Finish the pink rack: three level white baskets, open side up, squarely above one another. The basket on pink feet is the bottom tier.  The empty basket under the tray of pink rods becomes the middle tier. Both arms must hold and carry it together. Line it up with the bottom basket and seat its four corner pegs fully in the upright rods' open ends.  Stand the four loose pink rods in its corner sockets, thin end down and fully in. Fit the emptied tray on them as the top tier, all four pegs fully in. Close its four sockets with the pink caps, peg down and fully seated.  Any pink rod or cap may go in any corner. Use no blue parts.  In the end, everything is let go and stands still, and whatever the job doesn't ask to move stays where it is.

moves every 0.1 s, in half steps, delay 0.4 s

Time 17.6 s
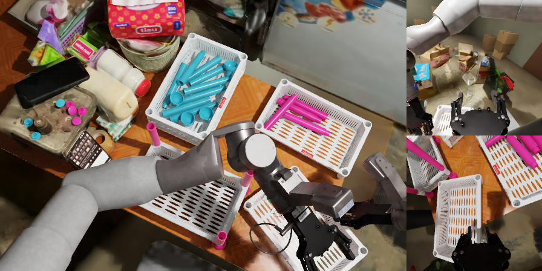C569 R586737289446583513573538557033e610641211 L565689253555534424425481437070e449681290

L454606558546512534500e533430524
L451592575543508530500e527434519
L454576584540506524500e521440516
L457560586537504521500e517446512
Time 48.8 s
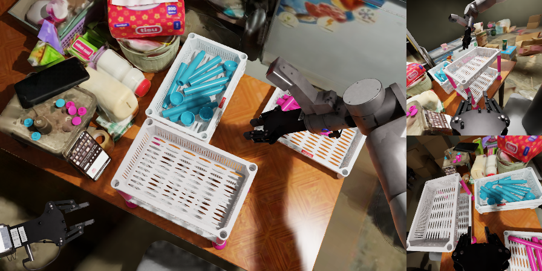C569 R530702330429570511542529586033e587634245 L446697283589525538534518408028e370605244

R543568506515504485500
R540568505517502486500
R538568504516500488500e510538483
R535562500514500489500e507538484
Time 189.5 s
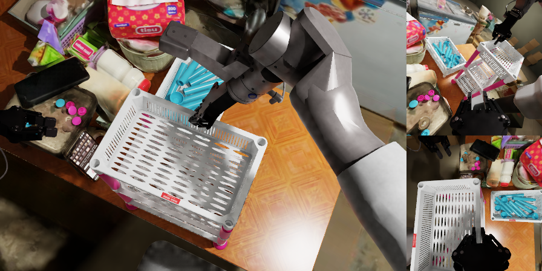C569 R499667322452588499538522590012e565604250 L432672319588547508536447423027e365622233

hold
Re509506500
Re506508501
hold
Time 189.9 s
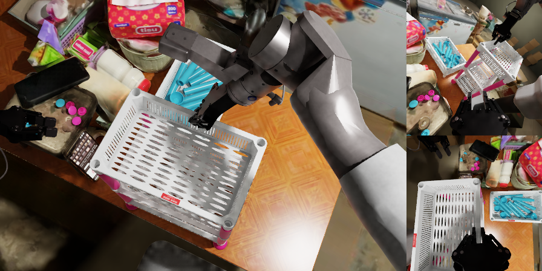C569 R499668322452588501538520590012e567604250 L432672319588547508536447423027e365622233

hold
hold
hold
hold
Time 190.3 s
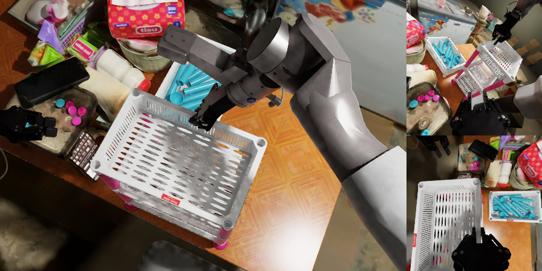C569 R499668322453588502538518591012e568604250 L432672319588547508536447423027e365622233

hold
R501500498503502499490
hold
R500502496503500497490
R500502496
R500502496
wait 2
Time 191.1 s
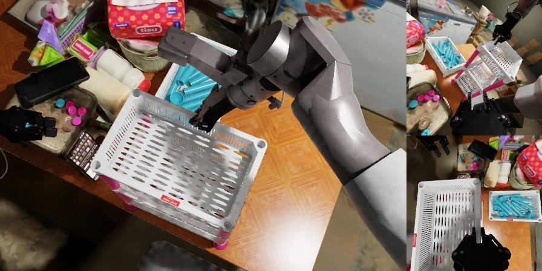C569 R499668322453588504539517590012e569604249 L432672319588547508536447423027e365622233

hold
R502502501502502501519
R502502501502502501519
R500500500500500500516
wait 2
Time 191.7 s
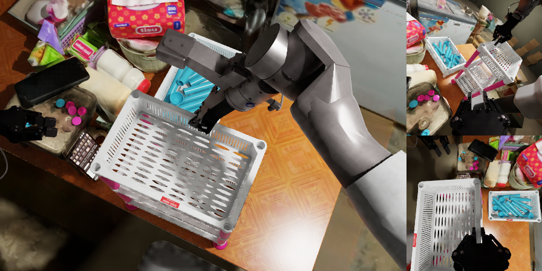C569 R499668321454589505539515591013e570604249 L432672319588547508536447423027e365622233

hold
hold
R503482499
R507464499
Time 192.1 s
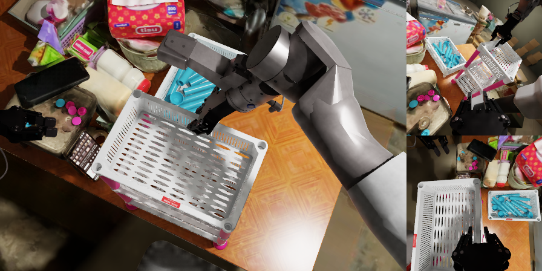C569 R499668321454589505540515590029e570604248 L432672319588547508536447423027e365622233

R520448509498504510500
R528442515496508520500
R533458524491514529500
R530476526490516533500
R528492526489516535500
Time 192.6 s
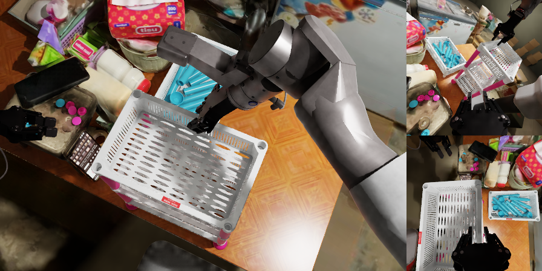C569 R500664320453588504539517590029e570603248 L432672319588547508536447423027e365622233

R526492525488516536500
R528490526488514536500
R530490526488514536500
R530490526488516536500
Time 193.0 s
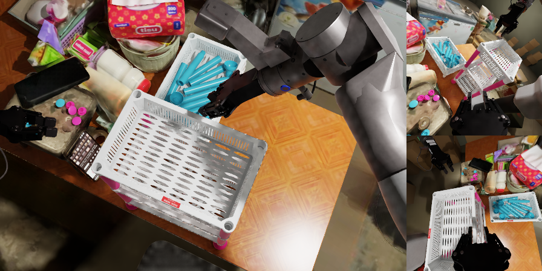C569 R505656325437578504542530586029e575606247 L432672319588547508536447423027e365622233

R528492526486516536500
R528492526487516534500
R528492526489516535500
R531492525488514536500
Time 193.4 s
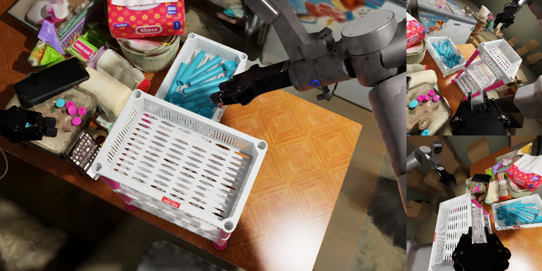C569 R510654329420560505540547578029e579614248 L432672319588547508536447423027e365622233

R531492525486514536500
R530492526487516534500
R528492526489516535500e507556499
R532494525489516535500e505556498
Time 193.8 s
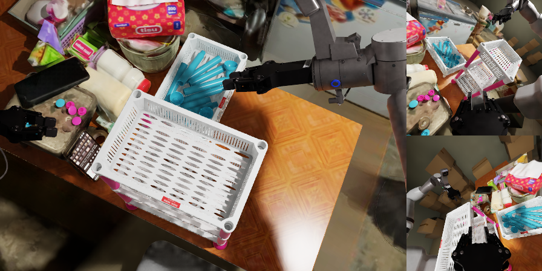C569 R514651334409540509535563570029e582623248 L432672319588547508536447423027e365622233

R531492525487516538500
R531492525486514536500
R531494525487514534500
R528492526489516535500
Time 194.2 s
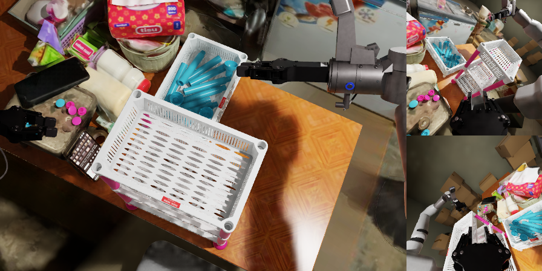C569 R520649339403518516524575561029e583632248 L432672319588547508536447423027e365622233

R526494525488514536500
R531494523486514536500
R531494525487514534500
R528492521489514535500
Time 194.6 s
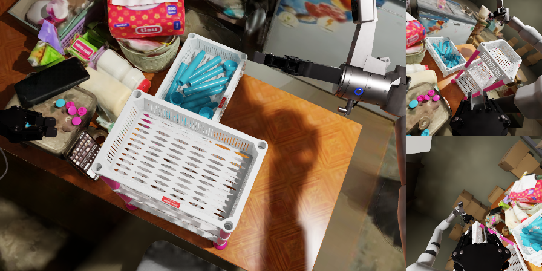C569 R525647344403496526510584553029e583640248 L432672319588547508536447423027e365622233

R531494525488516536500
R528494521488514532500
R523496517490510526500
R521494512493508521500
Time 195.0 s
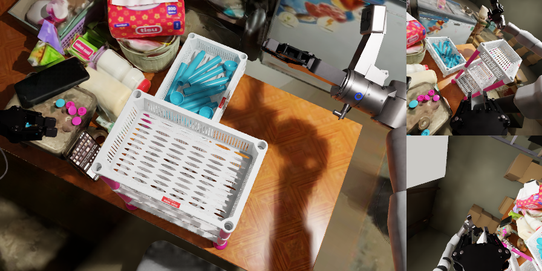C569 R531644349410475536493589545029e582648246 L432672319588547508536447423027e365622233

R512500508496506514500
R509498504498504510500e496522494
R514496508496506514500
R515494511494506517500
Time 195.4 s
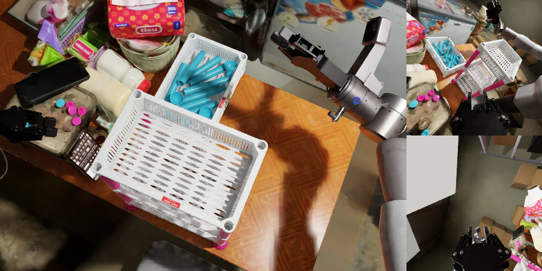C569 R535643353420461546479589539029e583655244 L432672319588547508536447423027e365622233

R509496509495506515500
R509496509496506514500
R505498502497502507500
R506502501
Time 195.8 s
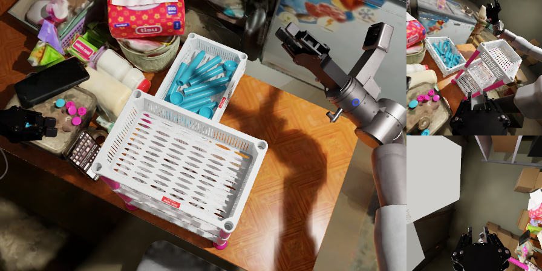C569 R538642355426455550472588538029e582658243 L432672319588547508536447423027e365622233

R504498500
R504498500
R504500500
R504500500
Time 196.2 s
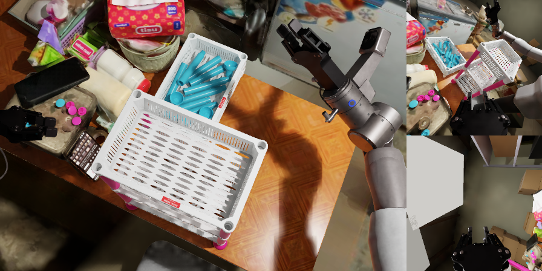C569 R539642356430452553467587536029e582661242 L432672319588547508536447423027e365622233

R504500500
R504500500
R504500500
R504498502
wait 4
L499502502499502502500e500498504
L499510508500502509500e501492513
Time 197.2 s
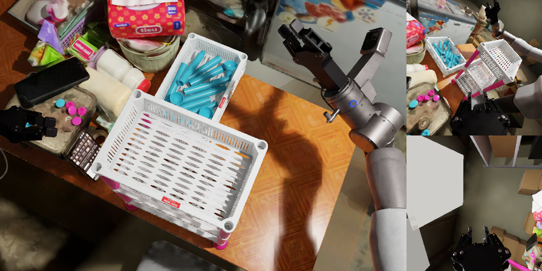C569 R539642356431452553467587536029e582661242 L432672319588547508536447423027e365622233

L497524516500502520500e503482523
L495534522500504529500e505476533
L495542526501506533500e507472543
L496548533503506538500e508472550
L497554536504508541500e512474558
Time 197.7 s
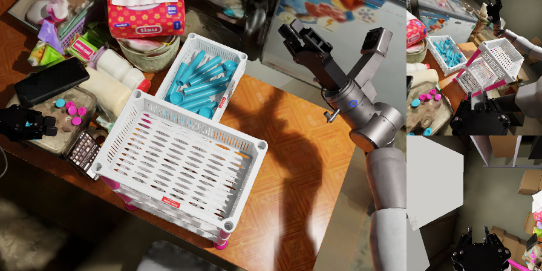C569 R539642356431452553467587536029e582661242 L432673320586551508538448423027e365621235

L501556538506510540500e514480563
L504558541507510538500e515488566
L505558542508510536500e515496566
L510556542508510532500e515504564
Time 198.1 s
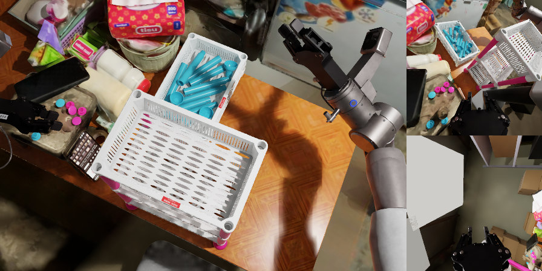C569 R539642356431452553467587536029e582661242 L430682326571570507547461421027e367616243

L511554540509508528500e514512557
L510550537509508524500e513518550
L508544532509506519500e510520542
L507540529509504515500e508522532
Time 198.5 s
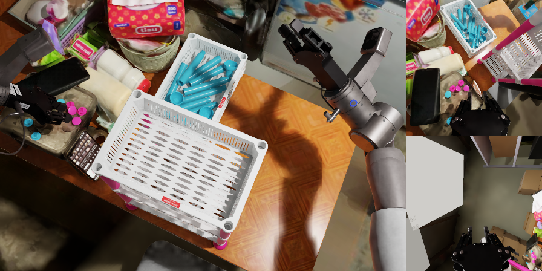C569 R539642356431452553467587536029e582661242 L429693335549586509551479416027e369614255

L505532522508502512500e506520525
L502524514505500509500e505516518
L503514508e502510510
L503508503e502506505
